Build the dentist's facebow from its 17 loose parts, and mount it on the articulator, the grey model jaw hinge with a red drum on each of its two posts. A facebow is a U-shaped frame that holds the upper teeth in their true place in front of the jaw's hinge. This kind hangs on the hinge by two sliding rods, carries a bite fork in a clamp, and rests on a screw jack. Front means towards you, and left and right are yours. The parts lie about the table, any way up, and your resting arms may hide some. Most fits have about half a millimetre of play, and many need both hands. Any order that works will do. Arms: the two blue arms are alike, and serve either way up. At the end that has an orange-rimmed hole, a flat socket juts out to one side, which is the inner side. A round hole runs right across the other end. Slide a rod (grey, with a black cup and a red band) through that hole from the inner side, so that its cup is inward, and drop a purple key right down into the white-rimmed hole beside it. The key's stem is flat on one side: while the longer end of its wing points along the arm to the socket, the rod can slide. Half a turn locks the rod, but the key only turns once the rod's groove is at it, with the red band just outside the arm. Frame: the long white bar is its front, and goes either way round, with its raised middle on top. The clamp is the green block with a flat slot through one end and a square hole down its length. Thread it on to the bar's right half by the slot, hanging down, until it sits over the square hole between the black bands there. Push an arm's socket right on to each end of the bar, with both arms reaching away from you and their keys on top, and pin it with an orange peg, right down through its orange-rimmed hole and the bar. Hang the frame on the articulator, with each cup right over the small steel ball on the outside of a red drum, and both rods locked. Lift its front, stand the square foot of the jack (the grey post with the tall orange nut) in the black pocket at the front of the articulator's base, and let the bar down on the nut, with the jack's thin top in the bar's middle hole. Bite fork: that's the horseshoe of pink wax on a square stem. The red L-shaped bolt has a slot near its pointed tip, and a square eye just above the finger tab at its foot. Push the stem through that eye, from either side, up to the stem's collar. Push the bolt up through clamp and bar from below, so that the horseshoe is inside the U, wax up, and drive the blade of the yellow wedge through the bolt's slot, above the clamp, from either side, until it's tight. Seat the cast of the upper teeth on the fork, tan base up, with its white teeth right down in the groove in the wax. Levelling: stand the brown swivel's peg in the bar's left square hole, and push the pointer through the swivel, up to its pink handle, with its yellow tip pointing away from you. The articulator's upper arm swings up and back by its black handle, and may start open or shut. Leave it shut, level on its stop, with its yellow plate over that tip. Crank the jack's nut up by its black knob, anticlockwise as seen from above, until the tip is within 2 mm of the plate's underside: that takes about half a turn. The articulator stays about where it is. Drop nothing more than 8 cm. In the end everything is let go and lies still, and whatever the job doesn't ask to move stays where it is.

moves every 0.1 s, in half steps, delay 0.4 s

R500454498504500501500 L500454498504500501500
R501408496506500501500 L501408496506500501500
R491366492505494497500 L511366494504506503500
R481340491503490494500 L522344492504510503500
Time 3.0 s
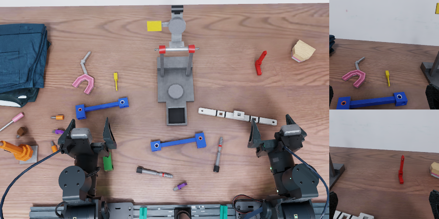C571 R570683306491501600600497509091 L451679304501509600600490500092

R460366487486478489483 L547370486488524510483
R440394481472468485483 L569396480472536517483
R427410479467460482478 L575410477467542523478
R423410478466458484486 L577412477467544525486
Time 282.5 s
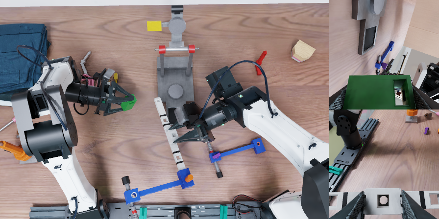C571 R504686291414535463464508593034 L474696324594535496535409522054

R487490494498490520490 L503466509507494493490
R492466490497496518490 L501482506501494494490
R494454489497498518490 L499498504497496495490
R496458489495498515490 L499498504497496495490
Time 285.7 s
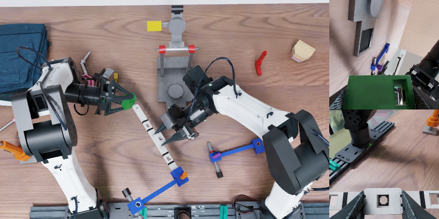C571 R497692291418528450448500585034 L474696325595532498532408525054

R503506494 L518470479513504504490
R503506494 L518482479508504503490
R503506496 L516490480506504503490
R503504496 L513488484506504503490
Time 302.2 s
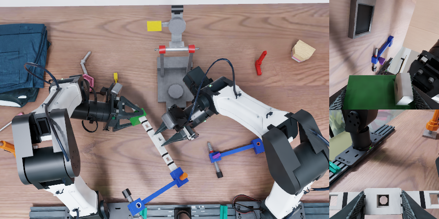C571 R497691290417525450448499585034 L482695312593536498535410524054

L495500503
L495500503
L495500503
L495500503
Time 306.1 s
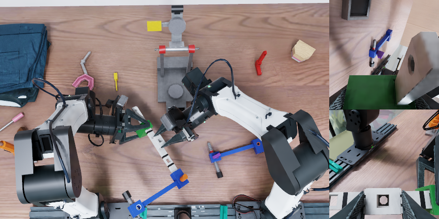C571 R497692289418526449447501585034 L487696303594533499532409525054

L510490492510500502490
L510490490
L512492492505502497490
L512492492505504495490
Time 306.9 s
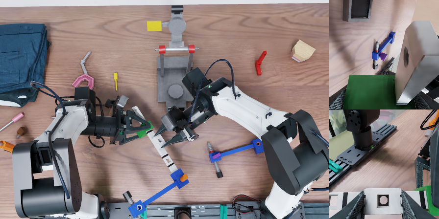C571 R497692289418526449447500585034 L487696302593537502536409522054

L503502496497502493490
L503502494497502493490
L503502494497502493490
L503502496497502493490
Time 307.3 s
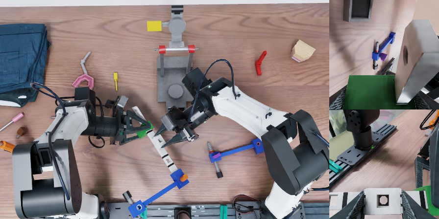C571 R497692289418526449447500585034 L487696302593537502536409522054

L503502496497502493490
L503502496497502493490
L503502496497502493490
L503502496497502493490
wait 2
L503492507503502492490
L503484517510504490490
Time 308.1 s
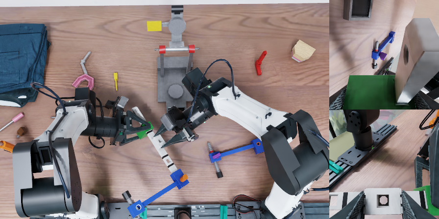C571 R497692289418526449447502585034 L487696302593536502535409524054

L508484510509506494490
L514482501509506496490
L512482500509504496490
L512482500509502496490
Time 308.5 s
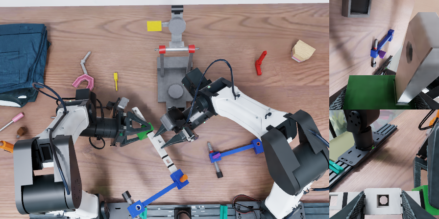C571 R497692289418526448447502585034 L488696301594534500533409524054

L510482502509502496490
L510482502507502495490
L504490503503500496490
L498500502498498500490
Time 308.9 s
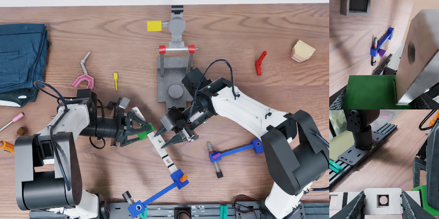C571 R497692289418526449447501585034 L488696301594534499533409523054

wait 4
L496494509502500498490
L494490519504502499490
L492490521506502499490
L492492523508502499490
L493494519508500499490
R500504498 L495494517508500499490
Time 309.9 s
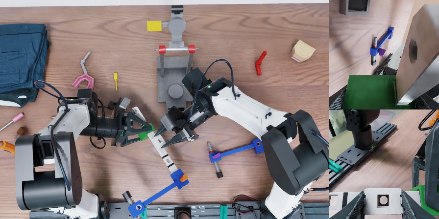C571 R497692289418526449447501585034 L488696301594534498533409524054

R501504496 L495494517508500501490
R501504496 L495494517508500501490
R501504496 L496500509504498501490
R501504496 L496504501498498500490
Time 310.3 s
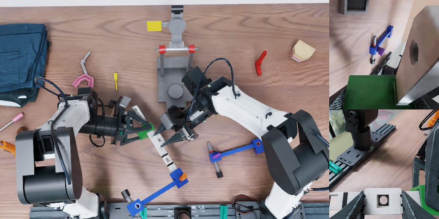C571 R497691290418526449448502585034 L488696301594533496533409524054

R501504496 L496504501
R501504496 L496504501
R501504496 L496504501
R501504496 L496504501
R501504496 L496504501
R503504496 L496504501
R502502498 L496504501
R503502496
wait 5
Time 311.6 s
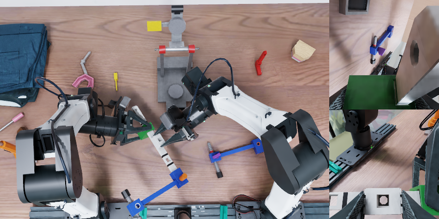C571 R497692290418526449448502585034 L488696301594533496533409524054

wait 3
R503506492 L502490502504494499490
R508514487496500497490 L504482503511490496490
R506514489498502500490 L500480512511490496490
R501510492500506500490 L498474524507494495490
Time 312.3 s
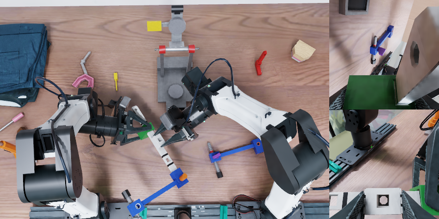C571 R497692290418526449447501585034 L488696301594533496533409523054

R501508494497508493490 L497474530507496493490
R501502494493510484490 L496470532508494491490
R499498496491512484490 L498468532508494489490
R499496496487512483490 L499468530508494489490
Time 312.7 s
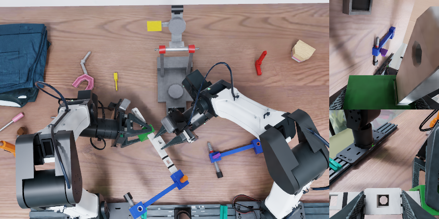C571 R497694289418525449447497585034 L488698300594535498535409523054

R499500494486514485490 L499468530508494491490
R499504496488514488490 L499470530506492491490
R508502510486506489490 L499470530506492491490
R516500525482496489490 L501468529504492489490
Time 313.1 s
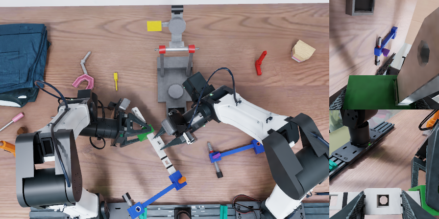C571 R497694289416526452449495586034 L488698301593536498535409522054

R512502524487494494490 L501470531504492489490
R506510525 L497474528505494493490
R501500514 L499484518503496496490
R499484506501502496490 L500490510498496498490
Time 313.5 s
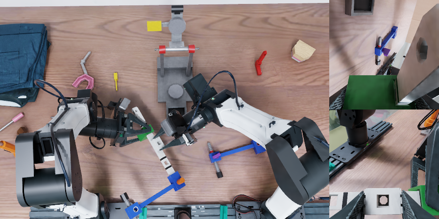C571 R497693288417527451449499586034 L488697301594534498534409522054

R499486506 L500490510
R499486508 L500490510
R499486508 L500490510
R499486508 L500490510
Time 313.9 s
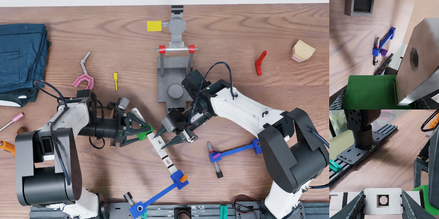C571 R497694289418524448446499584034 L487697301594534498534409524054

R499486508 L500490510
R499486508 L500490510
R499488506 L501490508
R499488506 L499492508
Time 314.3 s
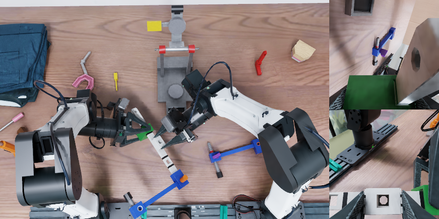C571 R497694289418525448446499584034 L487697301594534498534409525054

R499490506 L499492508
R499490506 L499492508
R499490506 L499492508
R499490506 L499492508
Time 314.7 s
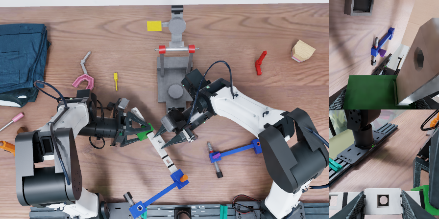C571 R497693289419526448446499584034 L487697301594534499533409527054

R499490506 L499492508
R499490506 L499492508
R499492504 L499494506
R500492502 L499496504
R500494502 L499496504
R500494502 L499496504
R500494502 L499496504
